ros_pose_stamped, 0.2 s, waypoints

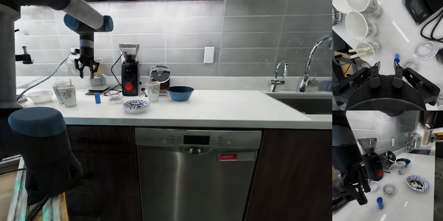R 519 -221 164, -20 19 -96, 14 -96 -22, 43. Camera -548 -57 310, 78 -52 -35, -56 -83 -1
pose: {position: {x: 0.5187, y: -0.2206, z: 0.1638}, orientation: {x: -0.987, y: -0.082, z: 0.094, w: 0.106}}
gripper: {position: 0.0431}

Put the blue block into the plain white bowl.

pose: {position: {x: 0.5034, y: -0.2400, z: 0.1513}, orientation: {x: -0.976, y: -0.197, z: 0.022, w: 0.089}}
gripper: {position: 0.0501}
